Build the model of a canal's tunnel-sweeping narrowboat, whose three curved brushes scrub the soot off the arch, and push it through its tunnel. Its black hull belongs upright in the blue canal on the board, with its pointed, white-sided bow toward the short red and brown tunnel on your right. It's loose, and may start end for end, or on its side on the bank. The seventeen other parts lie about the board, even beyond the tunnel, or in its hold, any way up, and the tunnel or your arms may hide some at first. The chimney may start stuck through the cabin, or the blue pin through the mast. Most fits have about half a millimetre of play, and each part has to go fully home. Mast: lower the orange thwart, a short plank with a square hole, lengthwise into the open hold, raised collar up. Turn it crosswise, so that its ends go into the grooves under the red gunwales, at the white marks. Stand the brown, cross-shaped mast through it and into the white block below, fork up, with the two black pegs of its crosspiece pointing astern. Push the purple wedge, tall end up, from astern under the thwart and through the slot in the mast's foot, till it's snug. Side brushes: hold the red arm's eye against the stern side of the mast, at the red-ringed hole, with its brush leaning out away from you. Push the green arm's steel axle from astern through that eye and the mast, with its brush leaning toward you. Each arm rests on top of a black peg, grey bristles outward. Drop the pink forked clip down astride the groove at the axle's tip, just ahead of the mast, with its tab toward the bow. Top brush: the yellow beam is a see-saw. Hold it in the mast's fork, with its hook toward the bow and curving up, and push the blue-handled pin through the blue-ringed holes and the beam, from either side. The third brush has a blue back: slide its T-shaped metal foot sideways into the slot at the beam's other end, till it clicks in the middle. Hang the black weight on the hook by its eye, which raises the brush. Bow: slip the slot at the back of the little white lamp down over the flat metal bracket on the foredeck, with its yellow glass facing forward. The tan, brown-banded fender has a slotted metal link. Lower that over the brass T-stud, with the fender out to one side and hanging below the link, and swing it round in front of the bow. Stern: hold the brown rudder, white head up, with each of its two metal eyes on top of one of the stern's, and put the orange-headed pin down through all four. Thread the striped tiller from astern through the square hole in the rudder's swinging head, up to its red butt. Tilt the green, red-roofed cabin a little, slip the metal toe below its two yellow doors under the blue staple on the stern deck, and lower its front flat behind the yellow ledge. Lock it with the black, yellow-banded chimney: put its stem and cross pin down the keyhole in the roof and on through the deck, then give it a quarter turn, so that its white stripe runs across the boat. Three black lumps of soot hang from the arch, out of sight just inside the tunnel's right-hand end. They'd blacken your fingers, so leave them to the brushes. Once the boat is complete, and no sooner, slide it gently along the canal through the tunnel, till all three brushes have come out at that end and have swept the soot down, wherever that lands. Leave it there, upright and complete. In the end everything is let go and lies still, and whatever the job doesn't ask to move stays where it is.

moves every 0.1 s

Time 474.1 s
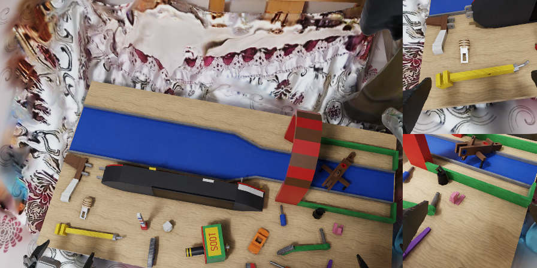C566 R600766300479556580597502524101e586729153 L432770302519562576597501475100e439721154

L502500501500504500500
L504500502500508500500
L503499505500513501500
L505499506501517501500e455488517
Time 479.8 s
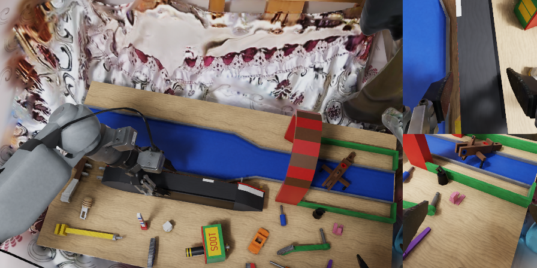C566 R600766300479556580597502524101e586729153 L488774339555583490483500402053e396704270

L501501500501500501460
L501500499500500500460
L501500500500500500460
L501500500500500500460
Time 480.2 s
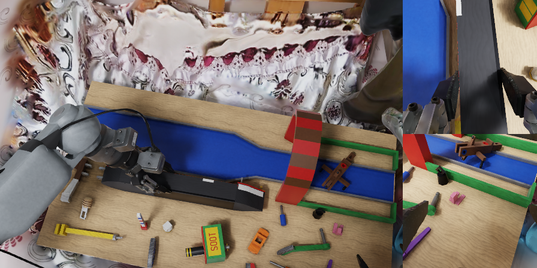C566 R600766300479556580597502524101e586729153 L488774338555583491483500402044e395703270

L501500500500500500460
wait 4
L500494500
L500487500
L500480502505500499490
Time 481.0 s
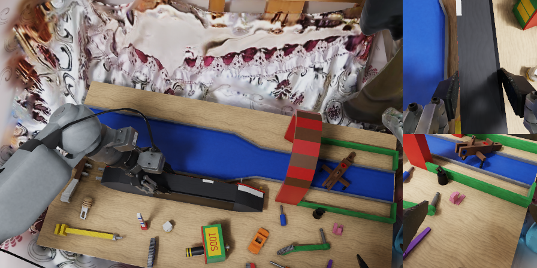C566 R600766300479556580597502524101e586729153 L488773338554584491483500401044e395703269

L501475505511500497490
L501478508516501496490
L501484509518501496490
L501488511518501495490
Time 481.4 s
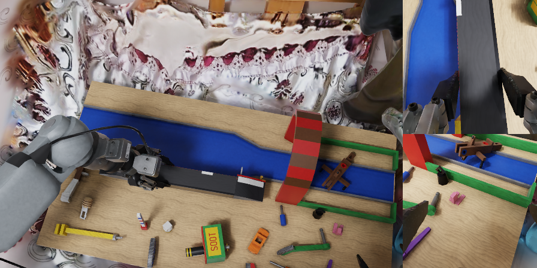C566 R600766300479556580597502524101e586729153 L488767342557582509483522404044e390700262

L501488513519501495490
L500491517519501496490
L499493518518501496490
L500494520518501495490
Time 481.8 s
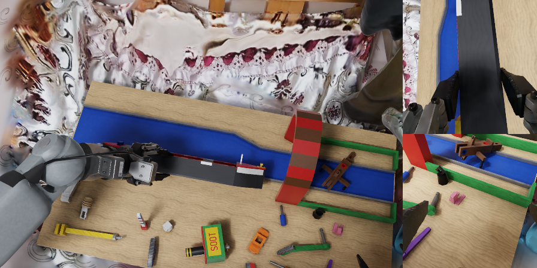C566 R600766300479556580597502524101e586729153 L487766349561574529484547413044e386699255

L499495522519501495490
L499497522519500495490
L499499521518500495490
L498502519518500496490
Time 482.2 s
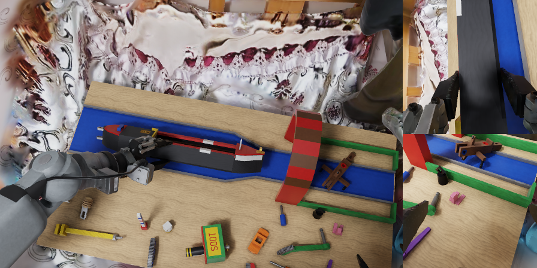C566 R600766300479556580597502524101e586729153 L487766358565560547486570430044e385701251

L497504519518500496490
L498505516518500495490
L499505514517500495490
L500503507510501496490e503514496
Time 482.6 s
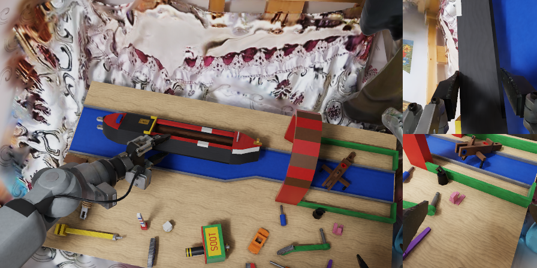C566 R600766300479556580597502524101e586729153 L486769363568544559489585448044e386704249

L500502505509500497490e504514496
L500498509512500496490
L500498508512500496490
L500498506507500497490
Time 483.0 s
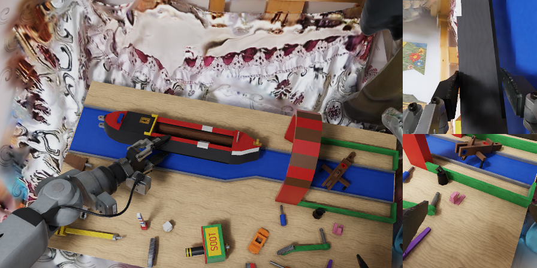C566 R600766300479556580597502524101e586729153 L486772364569534563492591460044e388709248

L500498504504499498490
L501498503503500498490
L501499503503500498490
L500499503503500499490
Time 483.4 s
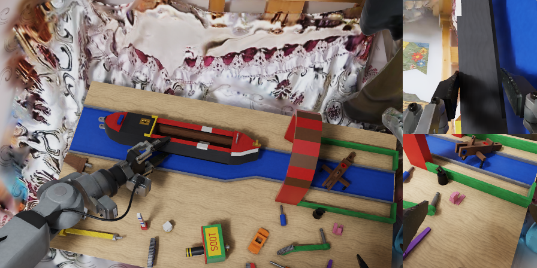C566 R600766300479556580597502524101e586729153 L486774364569532565492592463044e388711248

L500496503
L501494503
L501492504
L501492504
L501492503
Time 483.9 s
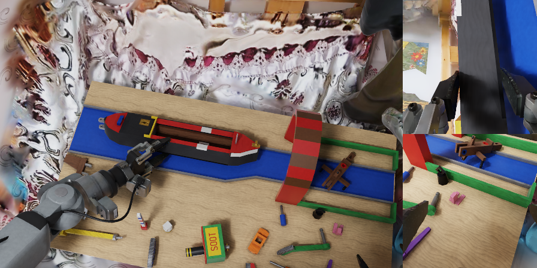C566 R600766300479556580597502524101e586729153 L485775365569532565492593463044e388711248

L501491503
L501492503
L501494502
L500495502
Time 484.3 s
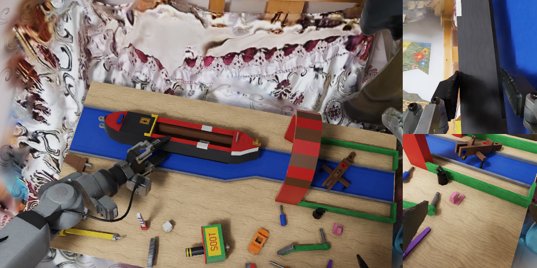C566 R600766300479556580597502524101e586729153 L486773365570531565493593464044e388711248

L500497501
L500498501
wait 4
L500502501
L500504501
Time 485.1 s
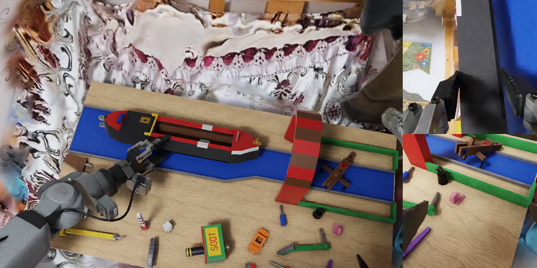C566 R600766300479556580597502524101e586729153 L486773365570530565493593464044e389711248

L500507502
L501509501
L501510501500500500490
L501510499
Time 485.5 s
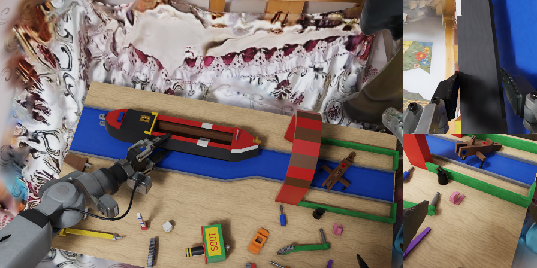C566 R600766300479556580597502524101e586729153 L486774367569529566494594465044e389713249

L501510497
L501510497
L501509497
L500509497
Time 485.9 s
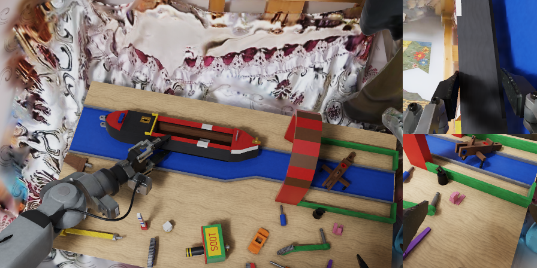C566 R600766300479556580597502524101e586729153 L486776367569529566494594465044e390714249

L500508497
L501507497
L501505497
L501505497
L501505497
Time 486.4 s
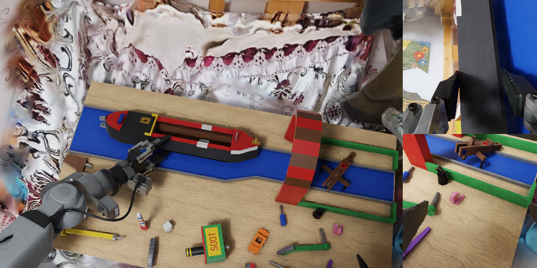C566 R600766300479556580597502524101e586729153 L486777367569529566494593465044e390714249

L501505497
L501504498
L501502499
hold
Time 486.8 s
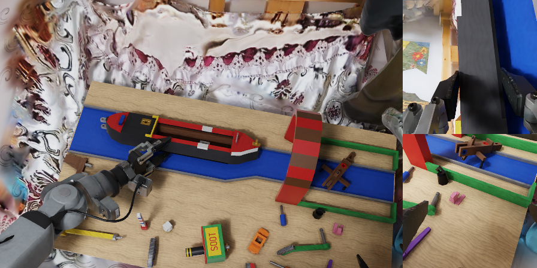C566 R600766300479556580597502524101e586729153 L486778366570530565493593465044e390714249

hold
L500502499
L500502499
L500502500
L500502500
L500501500499500500514
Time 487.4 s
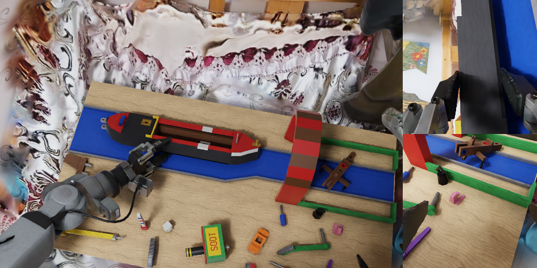C566 R600766300479556580597502524101e586729153 L486778366570530565494593465044e390714249

L500499501498500500507
L500499502494500502511
L500501502490501503505
L500500503488501503509
